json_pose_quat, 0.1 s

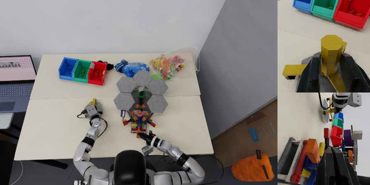R 244 -39 117, 48 84 -26, 28 14 95, 0. L 433 260 75, 87 39 -31, 41 -91 0, 22. Camera -16 -21 1102, 47 -2 -88, -1 -100 1
{"right": {"position": [0.244, -0.039, 0.117], "rotation": [0.105, 0.270, 0.747, 0.599], "gripper": 0.000}, "left": {"position": [0.433, 0.260, 0.075], "rotation": [0.122, -0.790, -0.171, -0.576], "gripper": 0.022}}

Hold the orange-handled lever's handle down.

{"right": {"rotation": [0.105, 0.271, 0.746, 0.599]}, "left": {"position": [0.432, 0.259, 0.066], "rotation": [0.122, -0.793, -0.168, -0.573], "gripper": 0.000}}
